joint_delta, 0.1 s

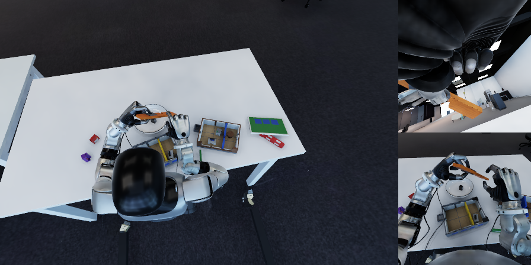R joints -19 -35 53 -53 -76 65 11, 292 -57 216, 78 47 -41, -54 18 -83, 26, tips -12 -77 133, -12 -116 131, 0 -81 80, 14 -82 76, 29 -85 72. L joints -33 23 -13 16 -8 -43 -25, 299 8 237, -21 -96 -20, 55 -28 79, 13, tips -4 79 131, -8 106 129, 0 80 79, 14 84 74, 31 84 74. Camera -142 -125 831, 50 -6 -87, -14 -99 0

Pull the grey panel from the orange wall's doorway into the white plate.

R535427446501608398369504t500500500i500500500m500500500 L500500500500500500500487
